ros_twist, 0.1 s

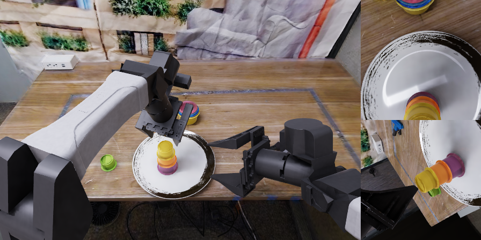R 285 -35 201, 57 69 -45, -54 -11 -84, 74. L 399 84 144, 38 -16 -91, -39 -92 0, 74. Camera 4 36 626, 70 0 -72, -2 -100 -2

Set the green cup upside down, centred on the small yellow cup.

right_twist: {linear: {x: 0.000, y: 0.000, z: 0.000}, angular: {x: 0.00, y: 0.00, z: 0.00}}
right_gripper: {position: 0.074}
left_twist: {linear: {x: 0.008, y: 0.119, z: 0.015}, angular: {x: -0.04, y: -0.09, z: 0.28}}
left_gripper: {position: 0.074}
